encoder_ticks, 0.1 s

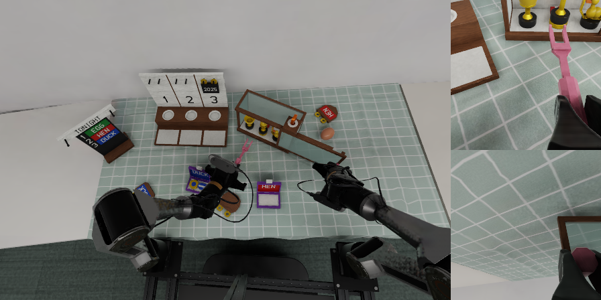R joints 32 76 -25 -56 36 -77, 252 -277 87, 50 -27 -82, 47 88 0, 20. L joints -53 100 -27 -41 -38 19, 275 48 68, 72 -38 -58, -47 -88 0, 16. Camera 0 0 850, 39 10 -91, 2 -100 -9
2415,2918,1759,1415,2453,1172,20,1442,3189,1738,1585,1616,2261,16

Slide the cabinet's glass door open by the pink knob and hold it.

2396,2905,1772,1410,2448,1157,0,1442,3189,1738,1585,1616,2261,0
